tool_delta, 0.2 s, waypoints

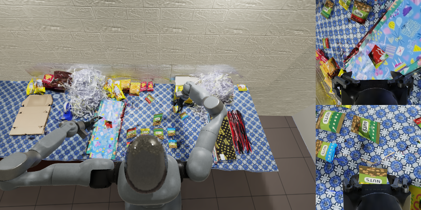R 167 1274 656, -28 95 -14, -27 6 96, 74. L -449 1179 492, 31 81 50, -63 57 -53, 101. Camera 1339, 1 88 48, 100 -1 0

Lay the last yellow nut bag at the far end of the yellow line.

R502502489499500500497 L500500500500500500501
